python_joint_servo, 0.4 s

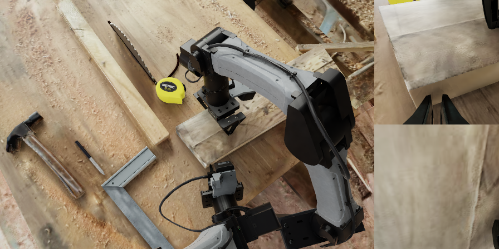R joints 28 133 111 -86 -4 100, 328 -127 49, -30 -8 -95, -91 -28 31, 98. L joints -83 124 70 -17 -62 -70, 200 -76 31, 90 -3 -44, -3 -100 1, 10. Camera 106 19 701, 33 -8 -94, -24 -97 0
right.servo_j([0.484, 2.319, 1.942, -1.503, -0.065, 1.740])
right.gripper.move(0.098)
left.servo_j([-1.440, 2.161, 1.220, -0.301, -1.088, -1.222])
left.gripper.move(0.010)

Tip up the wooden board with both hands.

right.servo_j([0.509, 2.153, 1.796, -1.582, -0.119, 1.747])
left.servo_j([-1.401, 2.160, 1.216, -0.318, -1.168, -1.237])
left.gripper.move(0.009)
